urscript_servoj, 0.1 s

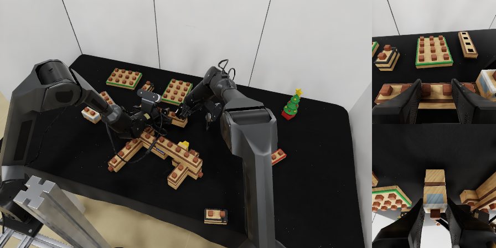R joints 28 137 -108 33 53 106, 430 13 74, 4 52 -85, -99 12 3, 31. L joints -39 125 -54 -43 -45 18, 435 95 54, 87 -8 -48, -9 -100 1, 45. Camera -133 -193 736, 60 20 -77, 32 -95 0
servoj([0.4876, 2.3872, -1.8773, 0.5691, 0.9274, 1.8576]) # right
rq_move(177) # right
servoj([-0.6871, 2.1766, -0.9339, -0.7535, -0.7916, 0.3113]) # left
rq_move(141) # left

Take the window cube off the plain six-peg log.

servoj([0.4871, 2.4121, -1.8659, 0.5447, 0.8969, 1.8422]) # right
rq_move(255) # right
servoj([-0.6845, 2.1986, -0.9407, -0.7683, -0.7570, 0.3404]) # left
rq_move(255) # left
